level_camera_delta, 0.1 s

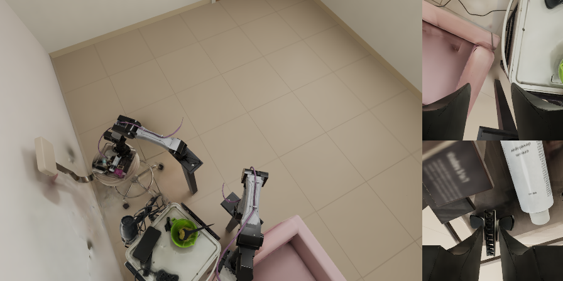R -600 1597 639, -18 93 -31, -78 6 63, 19. L 71 1097 -58, -38 76 -53, -83 -3 56, 48. Camera 1342, 0 91 42, 100 0 0

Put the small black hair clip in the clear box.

R502501500500501500481 L500500500500500500501
